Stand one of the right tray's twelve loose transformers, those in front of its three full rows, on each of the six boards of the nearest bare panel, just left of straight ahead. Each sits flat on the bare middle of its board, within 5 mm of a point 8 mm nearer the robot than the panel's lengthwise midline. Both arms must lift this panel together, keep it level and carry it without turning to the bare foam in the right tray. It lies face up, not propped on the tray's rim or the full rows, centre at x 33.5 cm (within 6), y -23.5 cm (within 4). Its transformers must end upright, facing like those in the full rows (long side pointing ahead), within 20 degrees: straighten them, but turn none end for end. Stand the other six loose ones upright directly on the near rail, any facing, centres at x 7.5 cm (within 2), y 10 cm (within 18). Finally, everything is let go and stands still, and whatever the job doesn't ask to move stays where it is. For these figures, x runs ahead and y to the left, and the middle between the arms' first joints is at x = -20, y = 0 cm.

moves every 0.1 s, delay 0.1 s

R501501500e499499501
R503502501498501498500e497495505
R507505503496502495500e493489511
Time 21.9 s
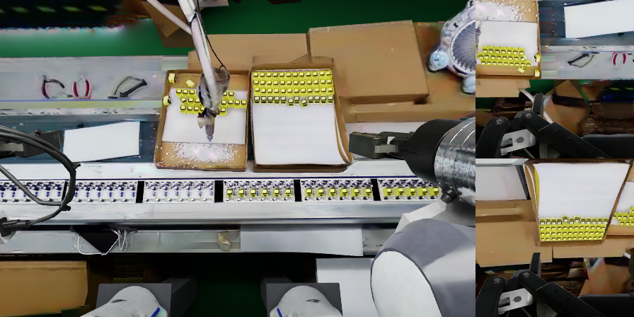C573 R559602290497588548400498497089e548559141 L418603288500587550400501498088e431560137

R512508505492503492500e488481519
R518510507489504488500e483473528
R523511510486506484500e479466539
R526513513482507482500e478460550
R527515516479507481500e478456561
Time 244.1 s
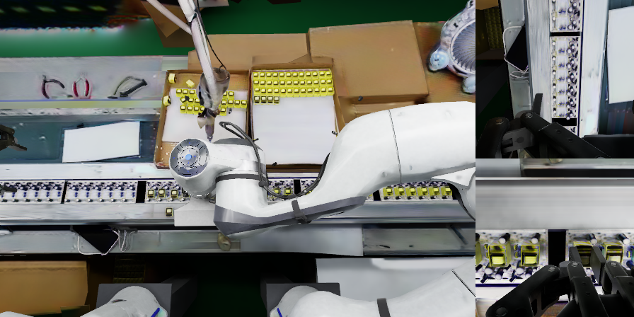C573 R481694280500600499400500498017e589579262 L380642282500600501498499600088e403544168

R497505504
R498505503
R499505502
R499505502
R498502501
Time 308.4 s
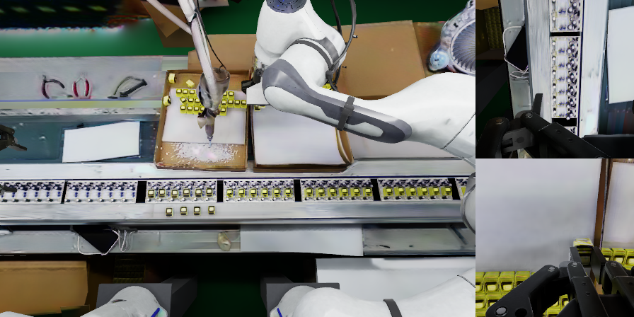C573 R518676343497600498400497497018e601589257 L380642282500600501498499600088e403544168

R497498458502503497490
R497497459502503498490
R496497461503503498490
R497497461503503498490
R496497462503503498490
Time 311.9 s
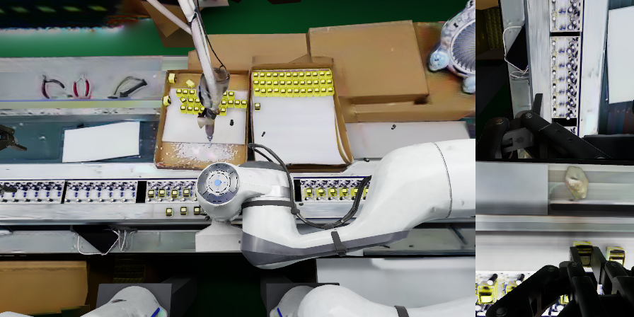C573 R493692266500600495400499496018e604583251 L380642282500600501498499600088e403544168

R495511512505502500490
R495511512505502500490
R495509512505502500490
R495508514506502500490
R495506514506502500490
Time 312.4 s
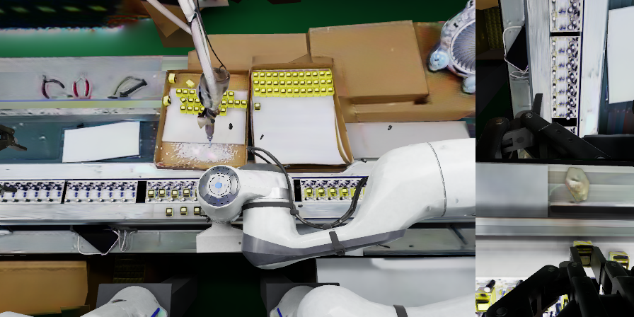C573 R493694265500600495400499496018e604583252 L380642282500600501498499600088e403544168

R495505514505502500490
R495504514505502500490
R494504514505502500490
R494504514505502500490
R494504513505502500490
R496503511504501499490
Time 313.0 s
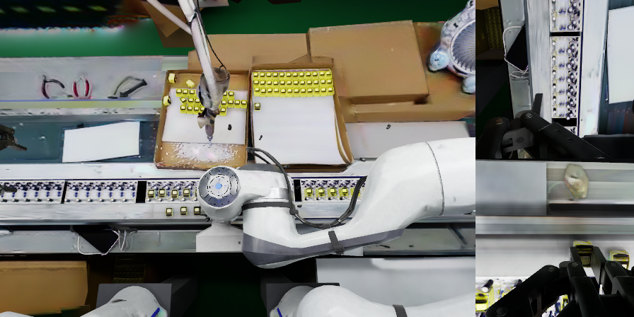C573 R493695266499600497400499497018e603583252 L380642282500600501498499600088e403544168

R498502508503501499490
R500501505
R501500502
hold
hold
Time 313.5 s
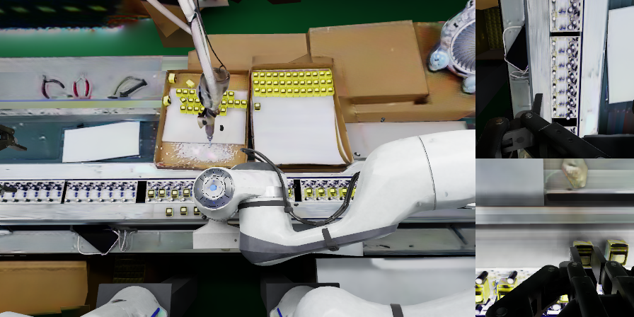C573 R492695269500600500400500498018e600580254 L380642282500600501498499600088e403544168

R500500498
R500500498
R500500498
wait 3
R500499498
R499499498
R499499498
R498499497
R498499497
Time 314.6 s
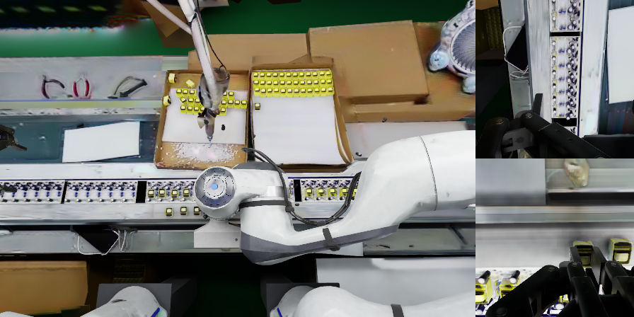C573 R492696269500600500400500498018e600580254 L380642282500600501498499600088e403544168

R498499497500499501514
R499500498500499501514
R500500499500499500514
R501500500500500500506
hold
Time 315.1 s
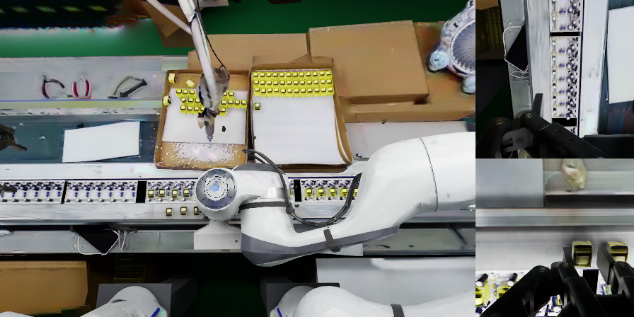C573 R491696269499600500400499498031e601581253 L380642282500600501498499600088e403544168

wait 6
R501498500
R501497500
R501492500
R500488501
R501481501
R502477500
R505475500498497499500
R507475502498495499500
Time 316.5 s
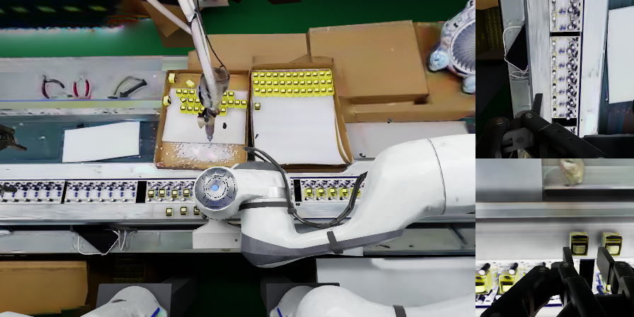C573 R491690270499600502400499497031e602580251 L380642282500600501498499600088e403544168

R512478506497492499500
R516481510497489499500
R521484515497485499500
R523486519497483500500
R524487522496481500500
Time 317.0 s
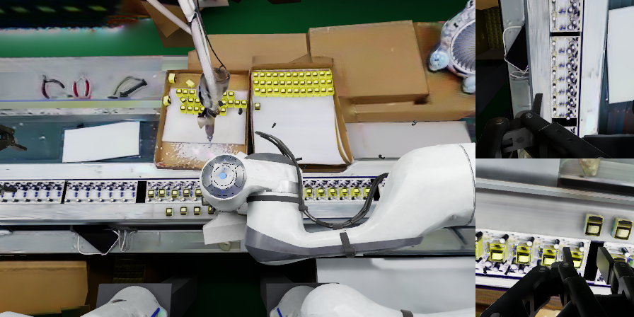C573 R497685275500600503401501484031e606579245 L380642282500600501498499600088e403544168

R524487525496481501500
R523487527496480501500
R523486528496480501500
R522486527496480501500
R522486527497480501500
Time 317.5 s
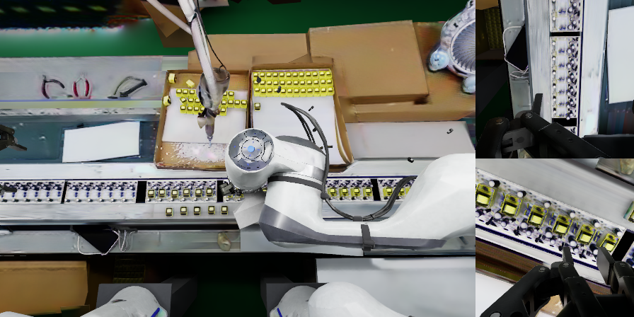C573 R507682285500600503409501459031e613581237 L380642282500600501498499600088e403544168

R522486527497480501500
R522486527496480501500
R520487528496480501500
R517488530496480501500
R511490532496480501500
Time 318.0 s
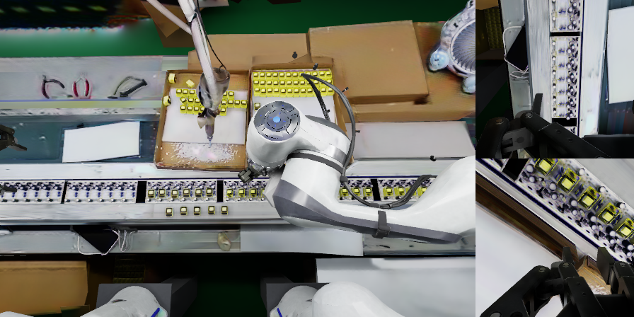C573 R517679295500600503423502436031e616584233 L380642282500600501498499600088e403544168

R507491534496480501500
R501494536496479501500
R496497538496479501500
R491500539495479501500
R490502541495479501500
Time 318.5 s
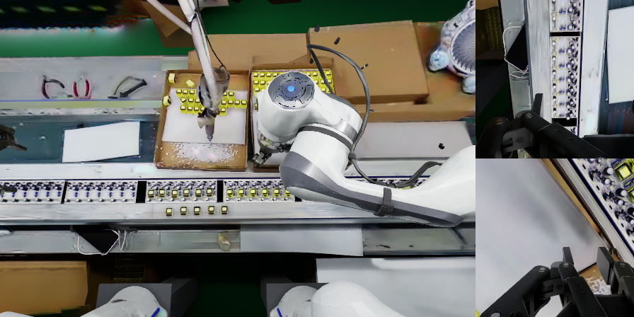C573 R522677308501600504442504418031e616586235 L380642282500600501498499600088e403544168

R490503542495479501500
R490503542495479501500
R491503542495479501500
R491502542495479501500
R492502542495479501500
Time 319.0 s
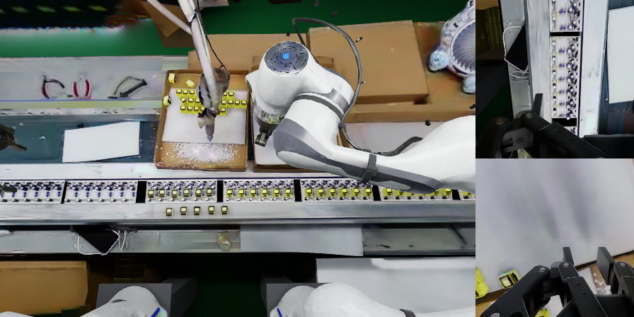C573 R521678322501600503467503406031e611589245 L380642282500600501498499600088e403544168

R491502543496480501500
R491503541496480501500
R491504538496482501500
R491503530496486501500
R492504525496489501500
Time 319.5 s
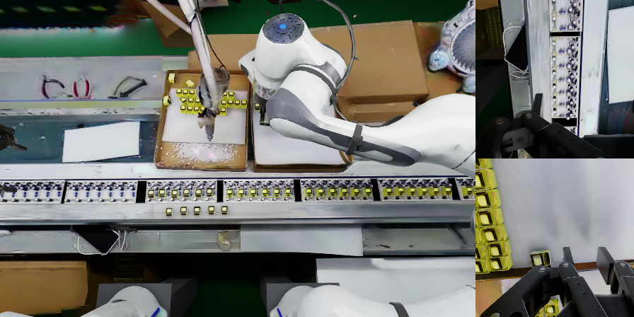C573 R520678337501600503491503400031e606592253 L380642282500600501498499600088e403544168

R492504521496491501500
R493504518496493501500
R493504516497494501500
R492503512497496501500
R492503510497497501500
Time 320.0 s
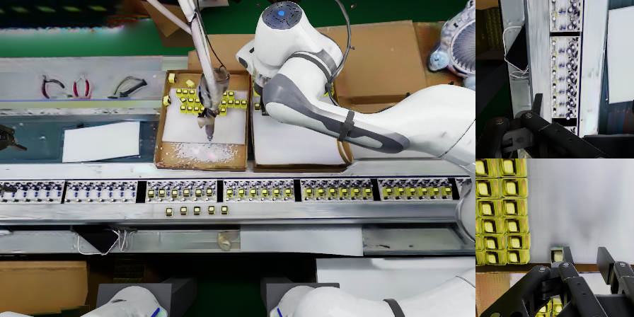C573 R520679343500600502501502400031e603594258 L380642282500600501498499600088e403544168

R493503510497497500500
R493504512497497500500
R493503511497497500500
R493503510497498500500
R493504508497499501500
